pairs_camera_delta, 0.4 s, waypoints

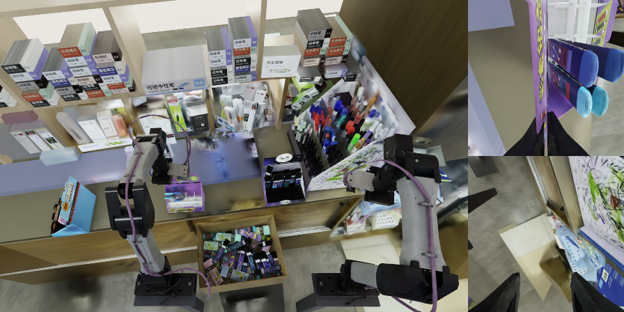R 417 114 795, 7 38 92, 24 -90 35, 40. L -258 101 1008, 4 58 81, 4 81 -58, 2. Camera 1016, -3 -56 -83

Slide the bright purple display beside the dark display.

R: position x=+0 y=+0 z=+0 rotation rx=+0.1 ry=+0.1 rz=+0.0 grip=-1 | L: position x=+14 y=+5 z=-1 rotation rx=-0.1 ry=-0.5 rz=-0.8 grip=-2
